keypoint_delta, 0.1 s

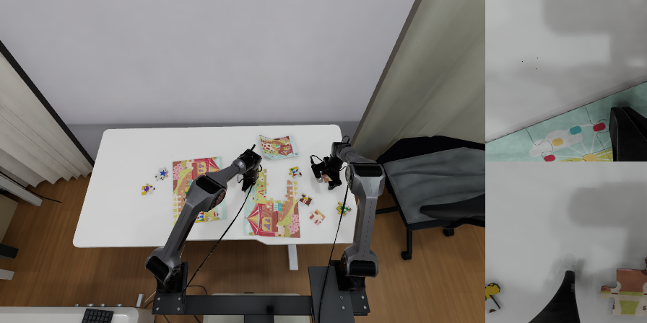R 355 1125 543, -1 99 -11, -19 11 98, 73. L 10 1129 531, 0 100 0, 44 1 90, 0. Camera 1144, -2 87 50, 100 2 0

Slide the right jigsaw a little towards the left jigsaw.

R501475503501500497499501506
